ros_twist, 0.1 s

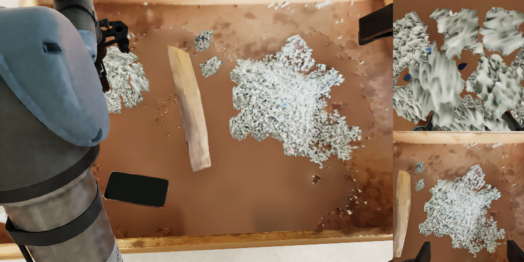R 380 -307 433, 49 0 -87, 1 -100 1, 88. L 623 210 29, 0 1 -100, -95 -31 0, 73. Camera 67 6 767, 46 -6 -89, -7 -100 3

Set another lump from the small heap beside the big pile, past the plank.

right_twist: {linear: {x: 0.000, y: 0.000, z: 0.000}, angular: {x: 0.00, y: 0.00, z: 0.00}}
right_gripper: {position: 0.088}
left_twist: {linear: {x: 0.001, y: 0.000, z: -0.003}, angular: {x: 0.00, y: 0.00, z: 0.00}}
left_gripper: {position: 0.068}
